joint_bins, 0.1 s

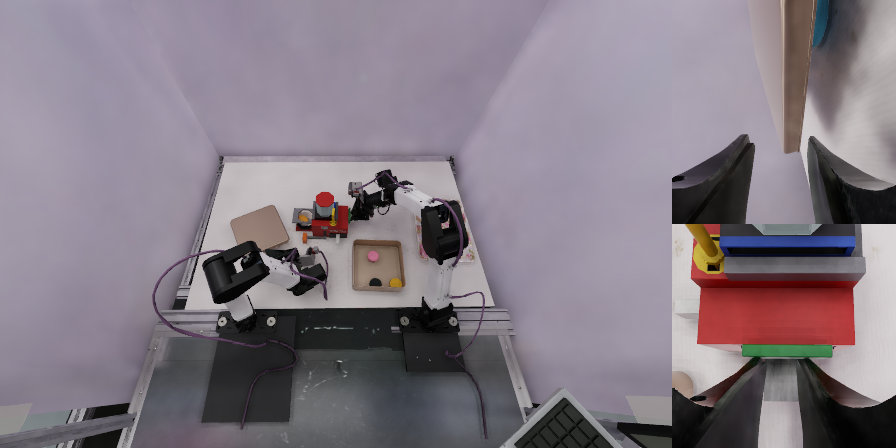R joints 18 117 83 -30 -53 -56, 388 -59 87, 2 84 -54, 100 -4 -4, 21. L joints -61 98 30 -23 -76 1, 225 243 68, 84 48 -25, -22 -11 -97, 40. Camera -164 14 945, 51 -1 -86, 0 -100 1

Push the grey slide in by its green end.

124 126 126 124 127 122 62 128 128 128 128 128 128 114
